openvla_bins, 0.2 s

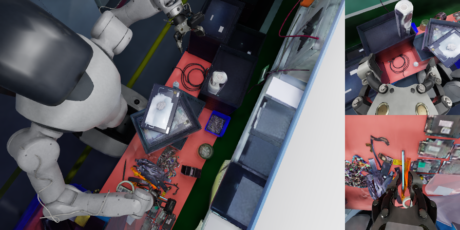R -84 450 969, 24 33 91, -39 89 -22, 19. L 96 -327 839, 54 75 39, -77 62 -13, 121. Camera 1098, 0 -23 -97

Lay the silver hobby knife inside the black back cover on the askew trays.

129 131 135 128 127 129 51 128 128 128 128 128 128 255
